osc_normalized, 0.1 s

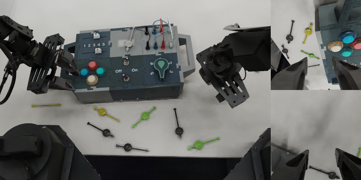R 188 -145 101, 10 -8 -99, -88 -48 -5, 39. L 195 225 144, -5 -41 -91, 99 -13 0, 39. Camera -105 6 706, 44 9 -90, 3 -100 -8

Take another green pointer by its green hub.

[-0.045, 0.080, 0.010, 0.004, -0.008, 0.041, -0.18, -0.001, -0.020, -0.001, -0.001, -0.001, -0.004, -0.18]
